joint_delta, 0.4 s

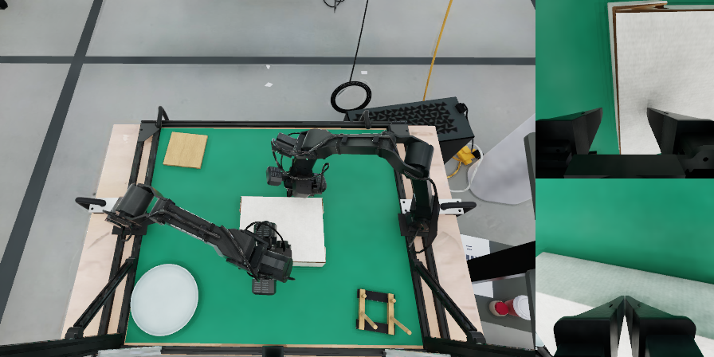R joints -21 118 86 -50 -26 -111, 78 -49 67, -36 27 -89, -1 -96 -29, 0. L joints -20 123 99 -50 -15 -17, -129 3 87, 14 -34 -93, 99 -1 15, 56. Camera -284 9 1012, 40 1 -91, 1 -100 -1

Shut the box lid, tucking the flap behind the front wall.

L468538530470409488500
